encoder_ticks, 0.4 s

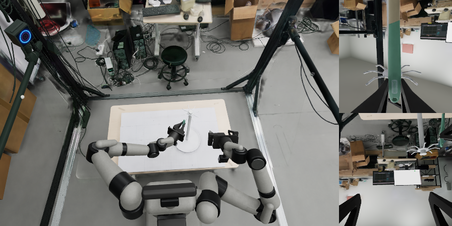R joints 42 72 121 -140 18 -67 -82, 277 -255 562, 79 -1 -61, 2 100 1, 88. L joints -72 36 -102 -116 -115 24 -45, 416 -98 395, 80 -56 -21, 58 82 0, 15. Camera -101 -8 1449, 49 -1 -87, -6 -100 -2
2525,2866,3429,450,2250,1284,1114,88,1230,2453,884,723,734,2316,1542,15

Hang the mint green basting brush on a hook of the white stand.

2525,2866,3429,450,2250,1284,1114,88,1215,2437,875,738,747,2323,1548,0
